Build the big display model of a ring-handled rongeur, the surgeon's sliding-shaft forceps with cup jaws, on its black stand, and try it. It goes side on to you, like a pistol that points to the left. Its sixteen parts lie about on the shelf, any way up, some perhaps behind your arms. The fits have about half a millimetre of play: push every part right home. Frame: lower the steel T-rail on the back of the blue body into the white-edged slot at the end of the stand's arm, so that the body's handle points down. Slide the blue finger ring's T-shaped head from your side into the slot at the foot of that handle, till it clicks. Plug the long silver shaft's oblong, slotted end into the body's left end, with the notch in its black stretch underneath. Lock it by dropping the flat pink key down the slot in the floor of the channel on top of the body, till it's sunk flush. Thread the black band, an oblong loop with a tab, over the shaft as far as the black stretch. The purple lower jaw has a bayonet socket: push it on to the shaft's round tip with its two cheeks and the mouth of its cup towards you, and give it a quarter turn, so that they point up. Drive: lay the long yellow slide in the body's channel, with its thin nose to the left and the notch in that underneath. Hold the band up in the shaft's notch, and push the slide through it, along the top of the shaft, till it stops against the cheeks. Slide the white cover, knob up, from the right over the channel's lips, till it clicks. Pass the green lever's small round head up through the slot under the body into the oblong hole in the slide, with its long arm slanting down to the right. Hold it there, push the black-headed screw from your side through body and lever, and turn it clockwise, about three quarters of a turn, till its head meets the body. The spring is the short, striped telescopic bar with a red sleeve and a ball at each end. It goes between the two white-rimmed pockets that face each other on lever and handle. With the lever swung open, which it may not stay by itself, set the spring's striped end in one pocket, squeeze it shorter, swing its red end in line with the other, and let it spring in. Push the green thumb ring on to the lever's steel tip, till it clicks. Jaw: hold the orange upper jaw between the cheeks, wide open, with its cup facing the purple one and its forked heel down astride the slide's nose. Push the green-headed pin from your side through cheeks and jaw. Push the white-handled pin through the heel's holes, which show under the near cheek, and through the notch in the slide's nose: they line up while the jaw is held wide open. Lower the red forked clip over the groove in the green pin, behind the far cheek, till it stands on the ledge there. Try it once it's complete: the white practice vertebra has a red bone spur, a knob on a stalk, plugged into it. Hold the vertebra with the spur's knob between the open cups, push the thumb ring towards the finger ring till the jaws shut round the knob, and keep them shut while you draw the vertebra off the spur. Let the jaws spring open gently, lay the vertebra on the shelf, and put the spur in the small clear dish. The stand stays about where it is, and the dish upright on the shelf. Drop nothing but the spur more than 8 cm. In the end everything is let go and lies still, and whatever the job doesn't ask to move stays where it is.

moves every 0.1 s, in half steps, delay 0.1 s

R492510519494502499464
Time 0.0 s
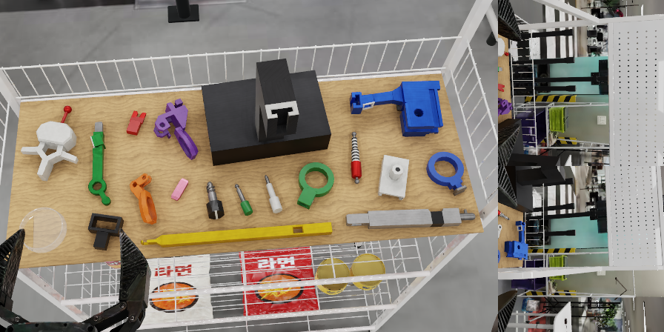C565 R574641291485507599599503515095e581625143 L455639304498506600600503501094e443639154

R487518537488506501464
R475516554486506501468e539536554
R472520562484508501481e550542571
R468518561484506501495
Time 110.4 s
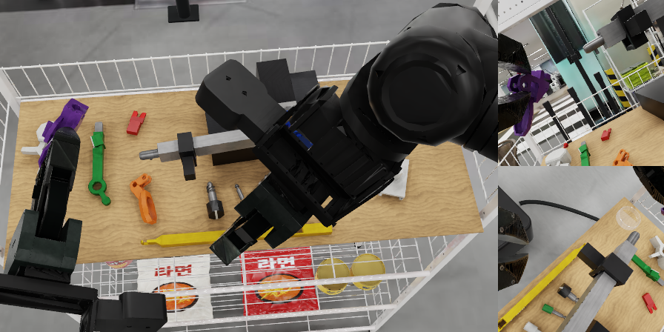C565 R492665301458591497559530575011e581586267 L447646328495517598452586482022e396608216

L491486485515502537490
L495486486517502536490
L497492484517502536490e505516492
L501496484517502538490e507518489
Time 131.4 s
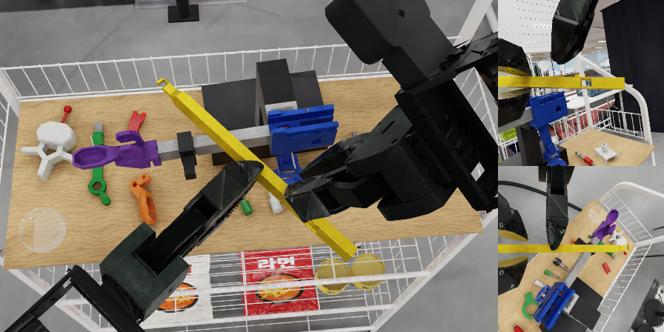C565 R510627303452585520564518575019e608576259 L501631311566511575480598504014e393608209

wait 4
R494512501
R488522505
R484526501498500502500
R486520499
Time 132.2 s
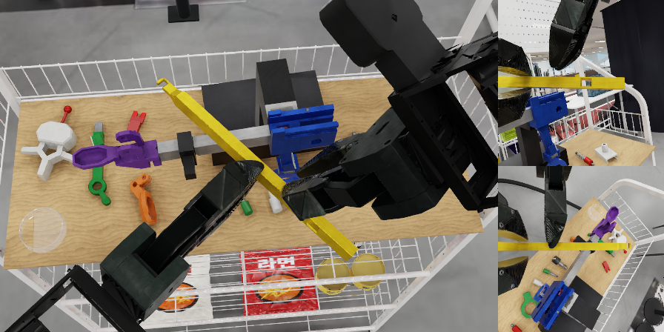C565 R510630305452585521564517575019e608577259 L501631311566510575480598504014e393608209

R488516499
R488514499
R488514499
R488514501
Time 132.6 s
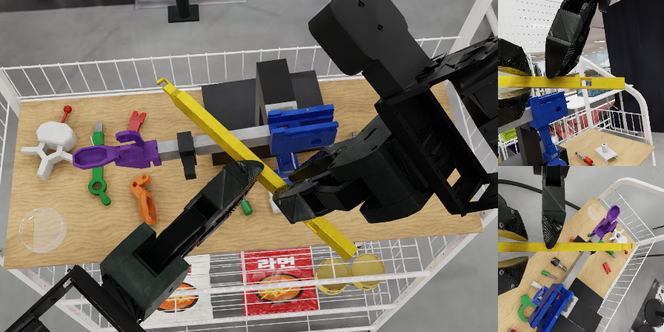C565 R508633305452585521564518575019e607579260 L501631311566510575480598504014e393608209

R488514501
R492510499
R494506495498498502481
R494502497498498502481
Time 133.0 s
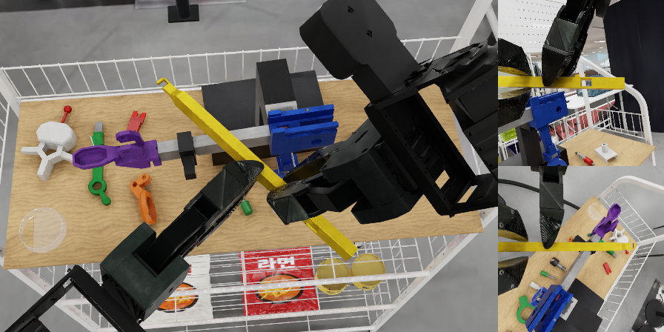C565 R507635305451585520564518575017e606580260 L501631311566511575480598504014e393608209

R498502500500500500487
R500502500500500500489
R500500500500500500489
R500500500500500500489
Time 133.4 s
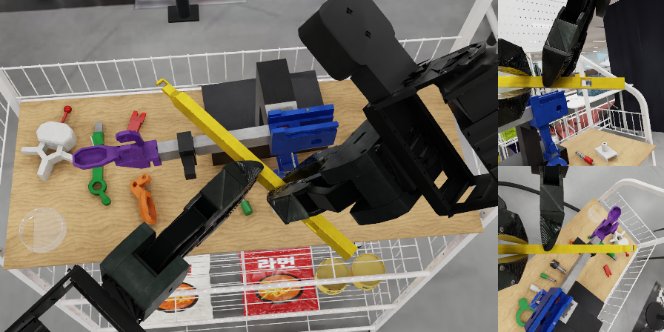C565 R506635305451585519563519575012e605580260 L501632311566511575480598504014e393608209

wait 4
L500498500500500500514
L500498500500500500510
L500498500500500500509
hold
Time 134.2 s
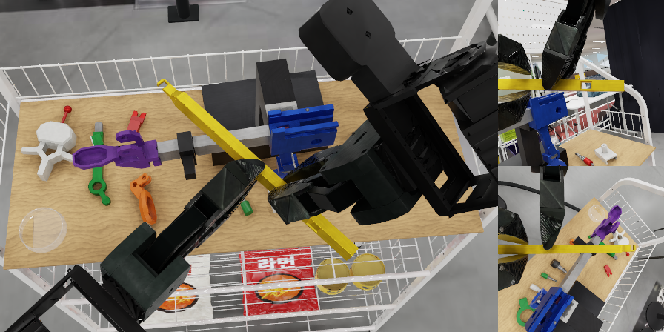C565 R507635305451585520563519575012e605580260 L501631311566510575480598504022e393608209

hold
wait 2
R502500502508498499490 L485500485
R505500507514496495490 L473498467
R511498509523494492490 L461510468500490496500
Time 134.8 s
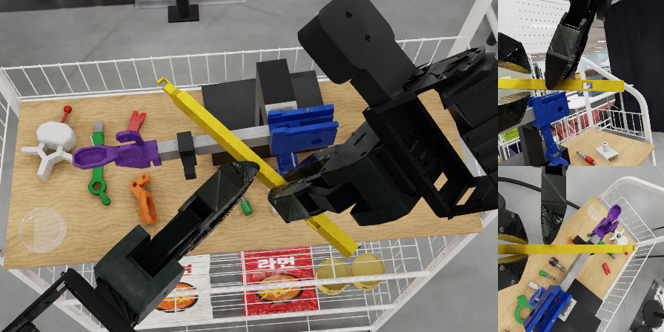C565 R507635306452585522563516576012e606580260 L499631309565511575480598504023e392607207

R513496511531492489490 L454522478501478490500
R515496511535490487490 L461540492501470486500
R513496509535488487490 L470546503501468484500
R515496509535488487490 L473550512502466482500
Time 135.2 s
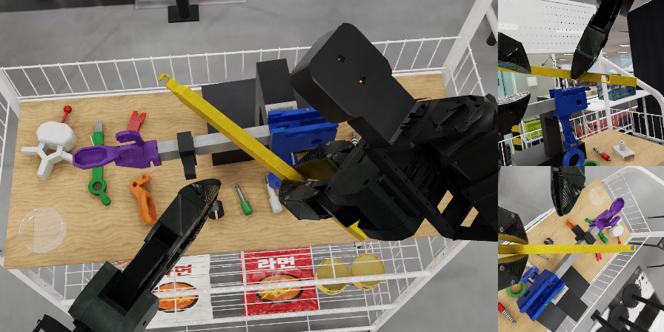C565 R510635309458582539559493581012e608581258 L490634307552504585486599504023e392609202

R515496509535488487490 L469550515501464484500
R517498510535488485490 L471550513499466486500
R517502508535488485490 L471546511499470486500
R517502508535488485490 L477538510501476490500
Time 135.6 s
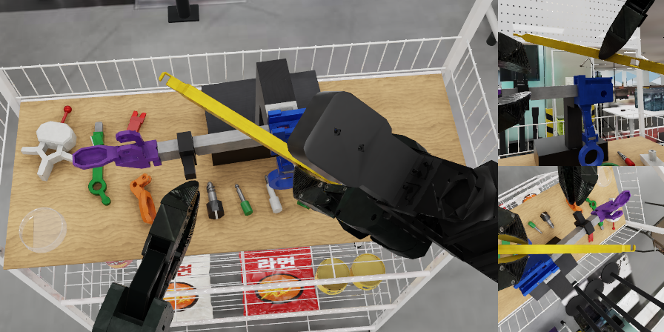C565 R513634313462573556550465579012e612582256 L484643310530498595497600503023e402622200

R518502506535488485490 L481528508501480492500
R516502505535488485490e518522481 L490514505500490496500
R518504506535488487490e520522480 L496508502
R516506503533488487490
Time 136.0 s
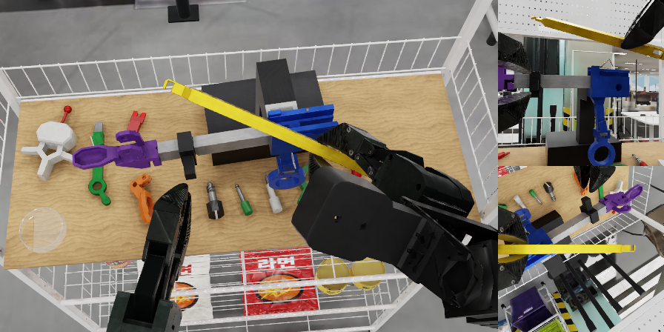C565 R517632316464559572540440569012e615584253 L481647312520496598501600504023e408629200

R516506503533488485490
R514506503533488485490
R516506505533488485490
R515504509533488485490
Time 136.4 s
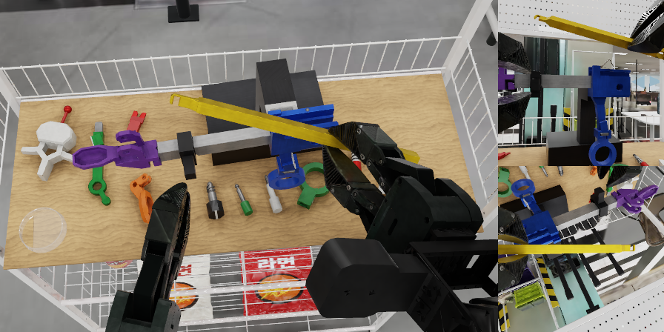C565 R520632319463542583528420553012e619586250 L481647312520496598501600504023e408629200

R515506511533488485490
R517508518533488485490
R516510522531490485490
R517510530534492483490
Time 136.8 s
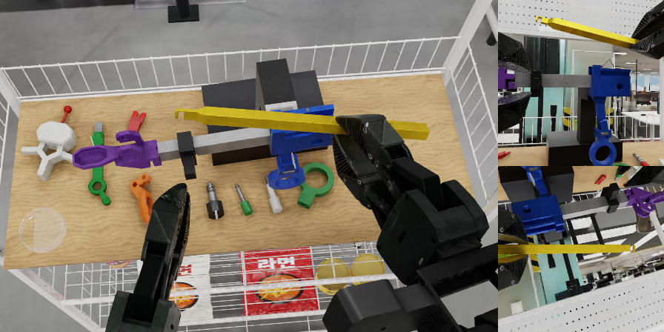C565 R523631323458523588515407532012e622586247 L481647312520496598501600504023e408629199

R515506533534490483490
R508508519519494490490e500508498
R508506519517496491490e498510498
R506504521519494492490
